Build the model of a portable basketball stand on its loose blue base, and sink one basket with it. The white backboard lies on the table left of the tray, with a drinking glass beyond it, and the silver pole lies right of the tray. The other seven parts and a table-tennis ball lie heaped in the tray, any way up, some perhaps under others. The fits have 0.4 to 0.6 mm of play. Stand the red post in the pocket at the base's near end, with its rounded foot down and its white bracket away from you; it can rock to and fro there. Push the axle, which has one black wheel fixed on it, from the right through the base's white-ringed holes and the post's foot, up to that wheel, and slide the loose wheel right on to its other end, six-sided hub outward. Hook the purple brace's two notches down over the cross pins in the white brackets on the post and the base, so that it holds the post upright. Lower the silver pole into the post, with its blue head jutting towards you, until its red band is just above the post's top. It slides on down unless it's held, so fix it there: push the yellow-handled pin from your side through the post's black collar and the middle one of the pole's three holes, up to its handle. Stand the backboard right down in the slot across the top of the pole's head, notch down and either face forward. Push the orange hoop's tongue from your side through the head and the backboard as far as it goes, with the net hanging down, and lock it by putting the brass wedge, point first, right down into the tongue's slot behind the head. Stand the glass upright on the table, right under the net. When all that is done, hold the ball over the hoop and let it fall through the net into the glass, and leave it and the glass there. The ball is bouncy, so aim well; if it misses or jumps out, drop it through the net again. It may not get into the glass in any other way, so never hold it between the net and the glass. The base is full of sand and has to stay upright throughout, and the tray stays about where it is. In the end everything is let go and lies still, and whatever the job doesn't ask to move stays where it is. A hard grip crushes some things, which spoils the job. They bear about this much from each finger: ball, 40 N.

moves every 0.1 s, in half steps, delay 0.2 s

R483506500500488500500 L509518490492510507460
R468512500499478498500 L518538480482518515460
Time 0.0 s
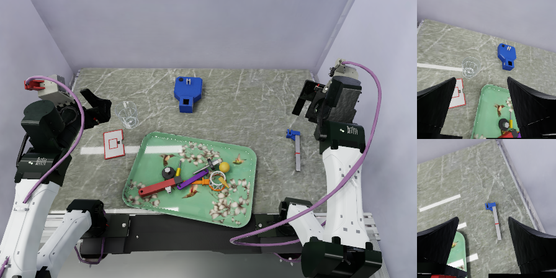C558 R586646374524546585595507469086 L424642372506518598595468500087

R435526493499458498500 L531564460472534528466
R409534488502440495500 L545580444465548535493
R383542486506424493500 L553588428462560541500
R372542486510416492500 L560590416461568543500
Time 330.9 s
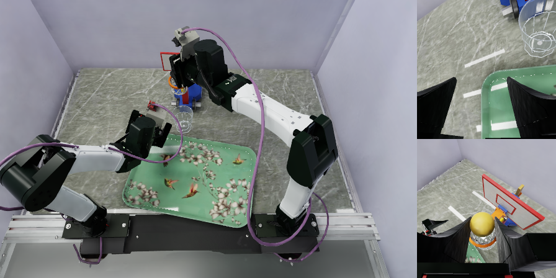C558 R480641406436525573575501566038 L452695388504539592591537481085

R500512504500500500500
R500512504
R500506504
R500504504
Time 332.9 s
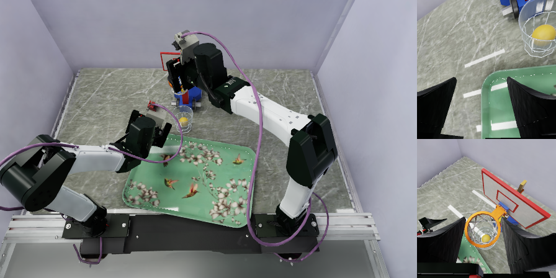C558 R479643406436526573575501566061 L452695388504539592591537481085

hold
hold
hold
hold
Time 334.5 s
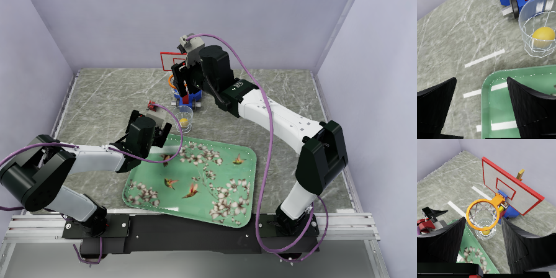C558 R485641400437528572575500566061 L452695388504539592591537481085

R527490466498500501500
R517504478
R513508484
R510504487
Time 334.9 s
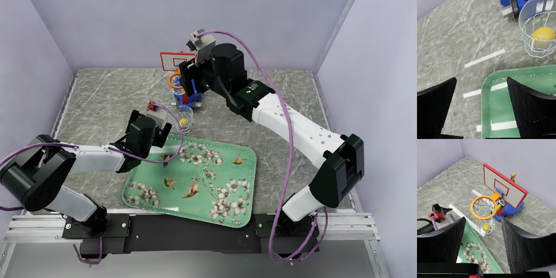C558 R490634394436525573575500566061 L452695388504539592591537481085

R508498488
R508498488
R508498488
R507496491
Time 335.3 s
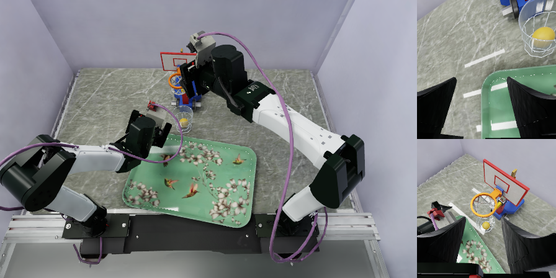C558 R490635394437527573575500566061 L452695388504539592591537481085

R504492494
R501494497
hold
hold
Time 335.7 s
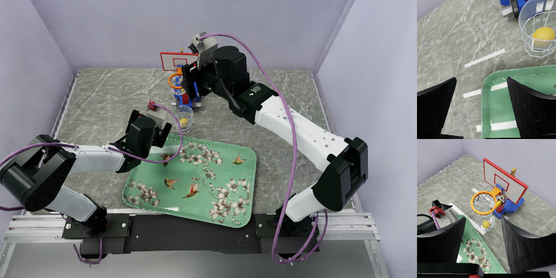C558 R491635392436526573575500566061 L452695388504539592591537481085

hold
hold
hold
hold
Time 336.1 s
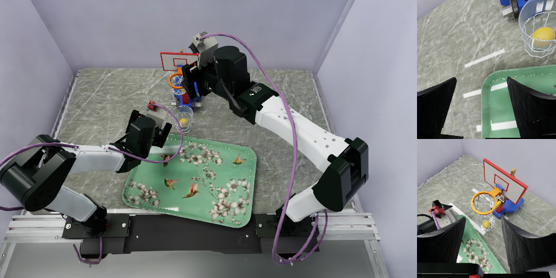C558 R491635392436526573575500566061 L452695388504539592591537481085

hold
hold
hold
hold
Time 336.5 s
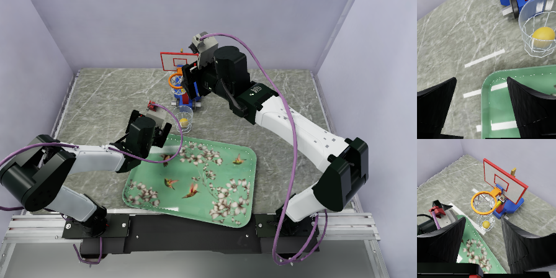C558 R491635392436526573575501566061 L452695388504539592591537481085

hold
hold
hold
hold
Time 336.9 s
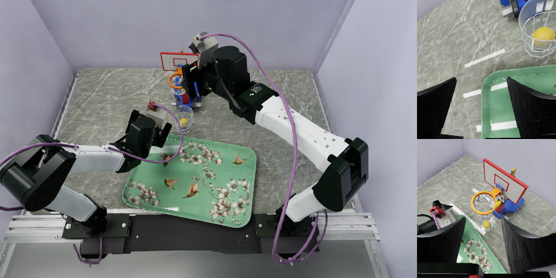C558 R491635392436526573575501566061 L452695388504539592591537481085

done
